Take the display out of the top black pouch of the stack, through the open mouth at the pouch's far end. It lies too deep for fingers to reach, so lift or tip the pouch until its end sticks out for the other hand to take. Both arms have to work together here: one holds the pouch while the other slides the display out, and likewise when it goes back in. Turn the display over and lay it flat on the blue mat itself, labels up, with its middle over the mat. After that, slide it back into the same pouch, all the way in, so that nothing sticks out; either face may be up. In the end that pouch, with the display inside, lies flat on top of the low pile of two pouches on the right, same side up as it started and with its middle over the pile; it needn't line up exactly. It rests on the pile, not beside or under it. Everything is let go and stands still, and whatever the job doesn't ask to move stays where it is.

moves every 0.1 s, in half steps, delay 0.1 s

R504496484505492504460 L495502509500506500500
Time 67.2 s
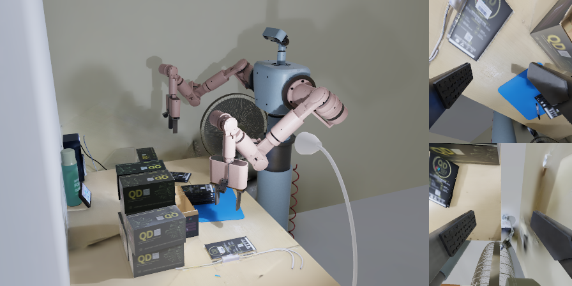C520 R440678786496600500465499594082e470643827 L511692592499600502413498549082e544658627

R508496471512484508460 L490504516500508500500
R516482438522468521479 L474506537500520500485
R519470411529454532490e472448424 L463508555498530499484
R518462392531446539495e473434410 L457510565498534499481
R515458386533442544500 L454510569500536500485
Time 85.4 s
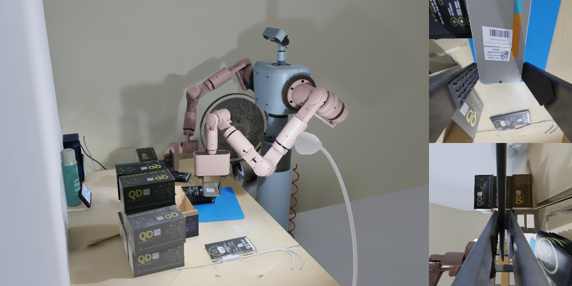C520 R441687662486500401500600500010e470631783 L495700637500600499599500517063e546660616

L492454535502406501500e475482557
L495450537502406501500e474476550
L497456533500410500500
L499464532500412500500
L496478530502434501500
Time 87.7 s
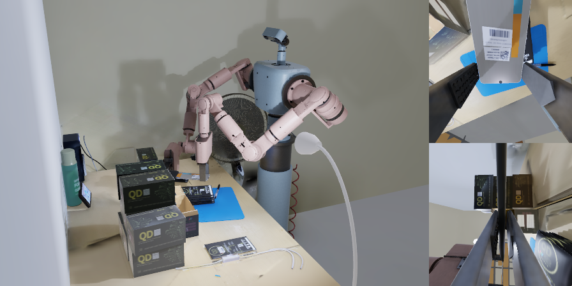C520 R441687662486500401500600500010e470631783 L487688650500600500518500598063e535649626

L480498501
L486500503e489476466
L490500503e489476460
L495500496
L499500496
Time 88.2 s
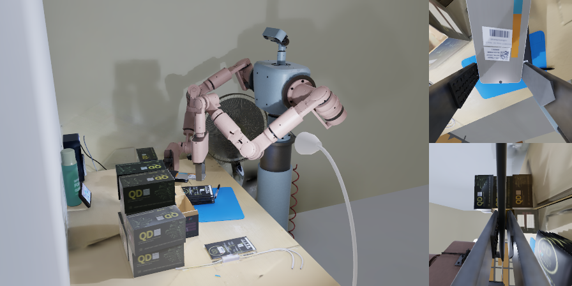C520 R441687662486500401500600500010e470631783 L483688650500600500518500598063e533644622

L501500498
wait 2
L482500504
L464500506
L448498509
L436496511e470434500
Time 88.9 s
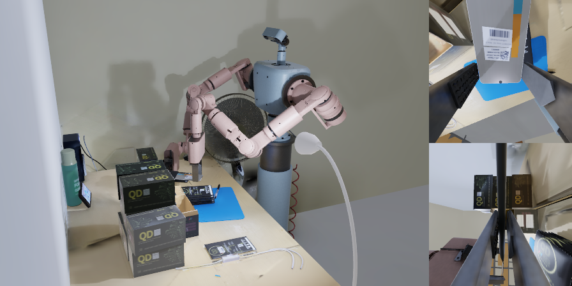C520 R441687662486501401499600501010e470631783 L477689650501600500518500598063e530638623

L435498511e470426502
L436496507
L449496505
L461496507
L477496505
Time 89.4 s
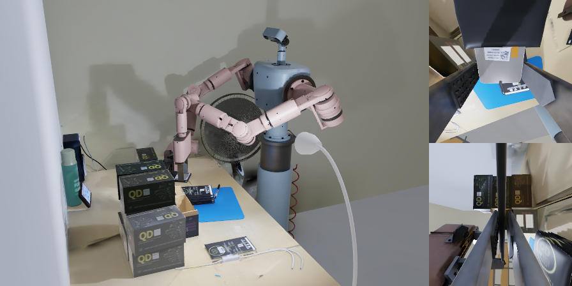C520 R441687662486501401499600501010e470631783 L462689652501600499518501598063e524624626

L490496505
L497498503500500500514e497486490
L498500499500500500512e498488489
hold
hold
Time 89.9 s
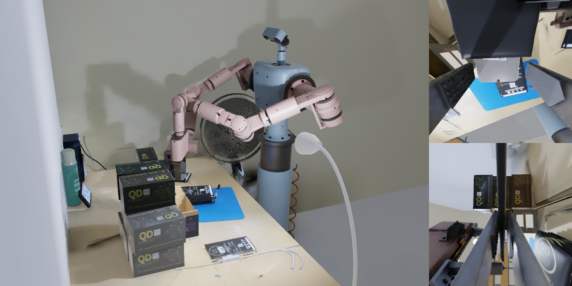C520 R441687662486501401499600501010e470631783 L461688654501600500518500598075e523620627

hold
hold
L523504495
L545508493
L553514489
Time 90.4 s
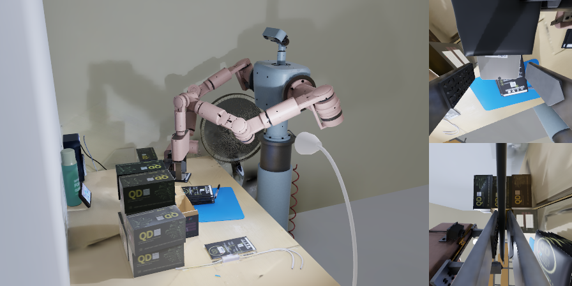C520 R441687662486501401499600501010e470631783 L464688653499600500518500598075e524624624

L548514490
L530510494
L514506497
L504502499500500500461e501494485
L498500499500500500461e498490489
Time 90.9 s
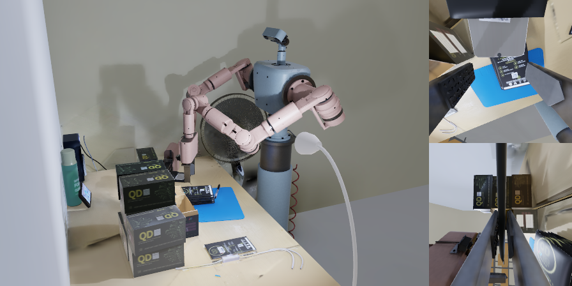C520 R441687662486501401499600501010e470631783 L471690652500600500518500598064e527631619

L481500500500500500485
L466500505
L454498509
L447496511
L456496510
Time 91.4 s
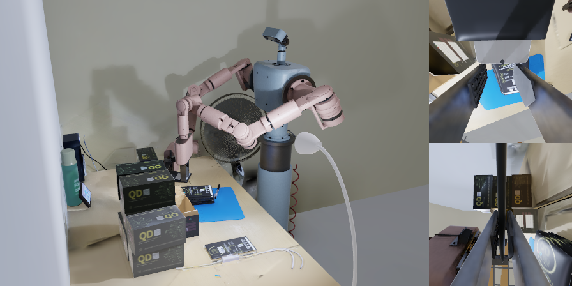C520 R441687662486501401500600501010e470631783 L464691652501600500518500598038e525625622

L469496508
L485498505
L497498503
hold
hold
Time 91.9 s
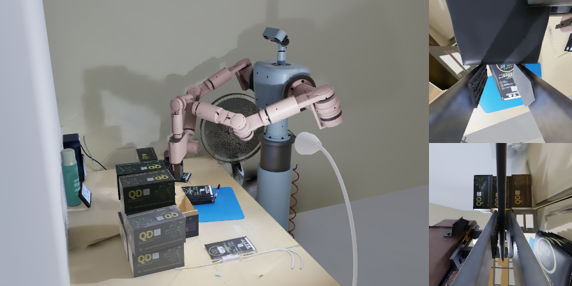C520 R441687662486501401500600501010e470631783 L459690654501600500517500598037e523619627

L511498498
R502500501501500498491 L525498496
R500498517498500476491 L549496488500500500512
R500496534495500456491 L569492480500500500512
R500492559495498432491 L565486468500502500522
R500490577496498411491 L555478460500502500518
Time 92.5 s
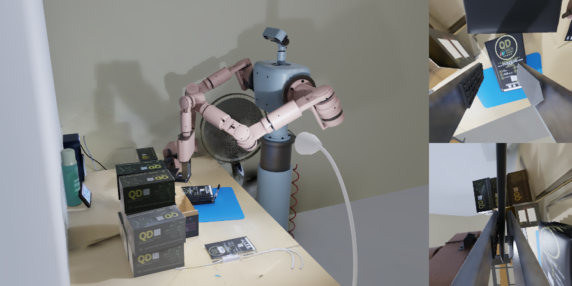C520 R442687667487502401526597498010e467628787 L469687651499600500517500598055e526628619

R495488585500498404491 L539476461500500500518
R499490587502498401491 L529478466500500500513
R497488586507500405491 L518488479
R499490587511500404491 L507496492
R499492587513502405492
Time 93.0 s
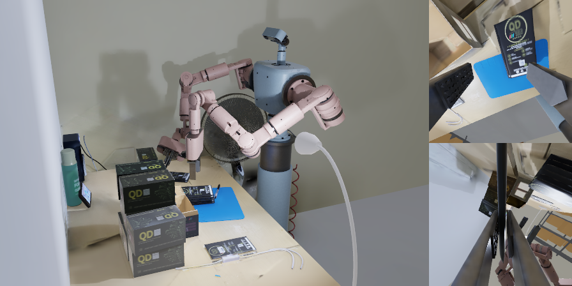C520 R443685689494513401594534499010e460613802 L477682644499600500518501598080e529632610

R499494587515504405492
R499510585519508407492
R501522585520512407492
R503540586520516407492
R502550584520518409492
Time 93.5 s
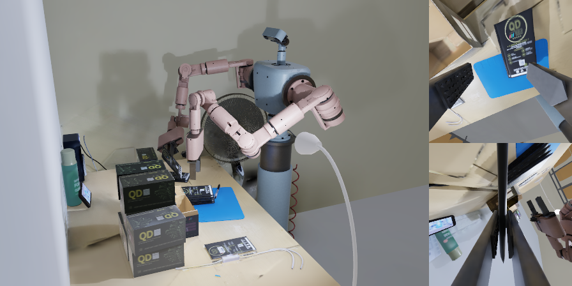C520 R444689713507529405576437486010e458601810 L478682644499600500518500598080e529632610

R501558585520522409492
R504564584518526409492
R501560568513522428492
R498560554510516448492
R491550531506510472492
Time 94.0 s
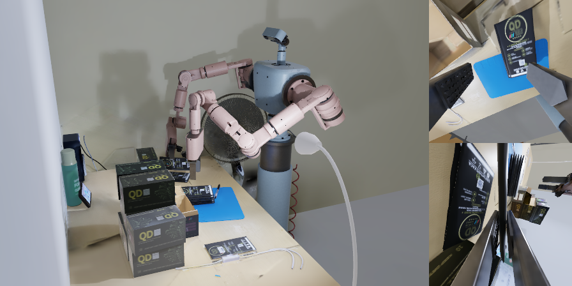C520 R443704732512535407508407465010e458608812 L478682644499600500518500598080e529632610

R489542513503502492492 Le498492495
R492532506 Le498492495
R497526503
R502516501
R502510501
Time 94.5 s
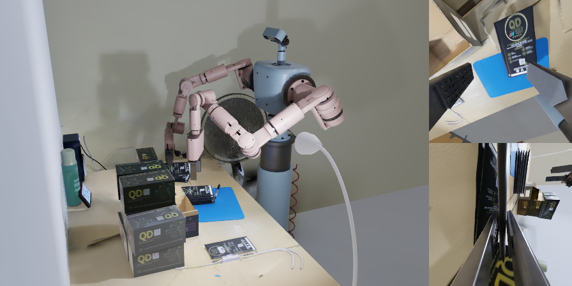C520 R441711734512536407505407464010e459617813 L478683644500600500518500598080e530631609

R500504500
hold
hold
hold
R500500500500502500540
R500500500500500500540
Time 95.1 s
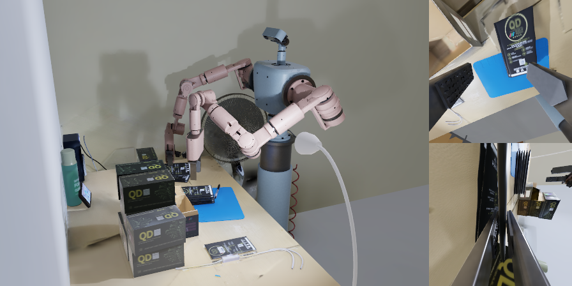C520 R441712734512536407505407464029e459618813 L478683644500600500518500598080e530631609

R500500500500500500540
R499502502500500500532
R499504502500500500518
R499508502502500501505
R501508504
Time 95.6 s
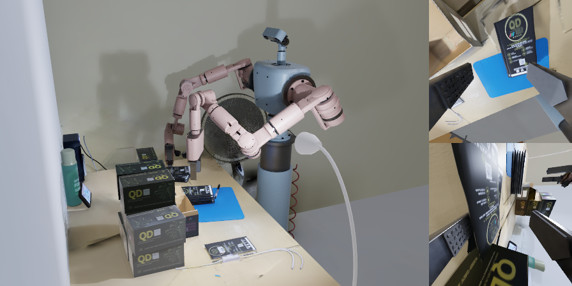C520 R441709733512533406505406467078e459618813 L478683644500600500518500598080e530631609

R501508504
R501508503
R499508510
R498508518
R497506533
R494504547
R495482545
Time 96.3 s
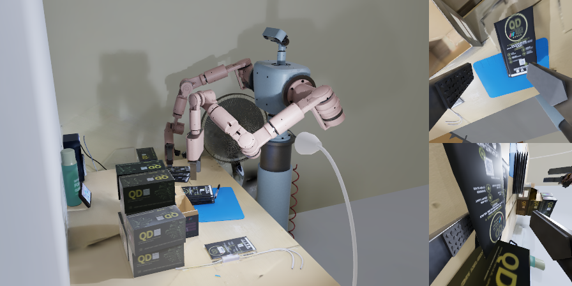C520 R441711739512536407505407465080e459615815 L478682644500600500518500598080e529631609

R495458537
R494436528
R493420519
R494434511
R495458507
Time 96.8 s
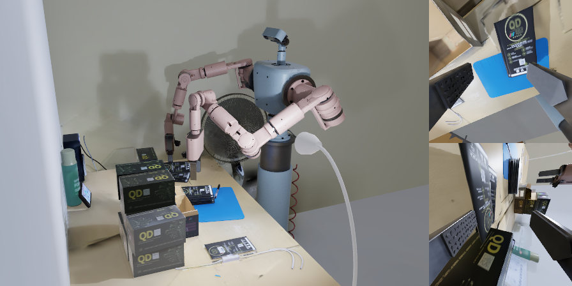C520 R440698745512536407505407465080e457605819 L478682644500600500518500598080e529631609

R499482504
R499494502
hold
hold
R503508503510500501495
R506518506518500502495
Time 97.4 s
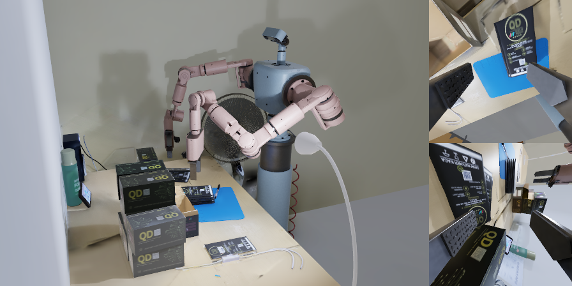C520 R440695747512537408505407463079e457599819 L478682644500600500518500598080e529631609

R512534515538500505474
R516550521556500509476
R518552521564498510468
R519556524567498509474
R520552522564496510468
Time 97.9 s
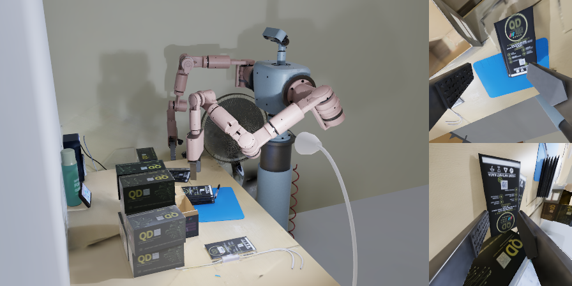C520 R444709753508578438510438422033e461580802 L478682644500600500518500598080e529631609

R520550520562496510475
R515534512544496507485
R511522506526494505492
R505512504512498502500e509500480
R504504499e499498502
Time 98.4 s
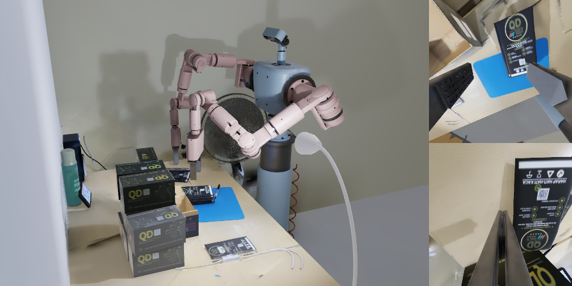C520 R447717757504595469514469406000e469573778 L478682644500600500518500598080e529631609

hold
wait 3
R501504498
R499506496
R501514490
R501520485
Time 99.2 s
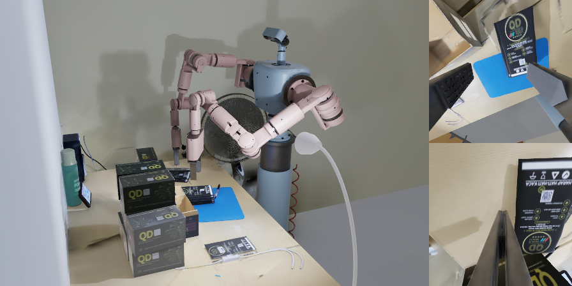C520 R447718757504595469514469406000e469574779 L478682644500600500518500598080e529631609

R502516482e492514512
R505512480e491510514
R503506480
R504502478
R504498476
